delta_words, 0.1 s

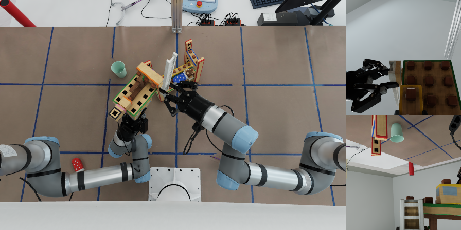R -38 639 253, -77 23 60, -63 -6 -78, 32. L -134 703 201, 48 -76 45, -78 -13 62, 32. Camera 1103, -2 97 24, 100 2 0

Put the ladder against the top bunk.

R right 5 down 3 away 4 tipaway 0 close 31 L right 0 close 32
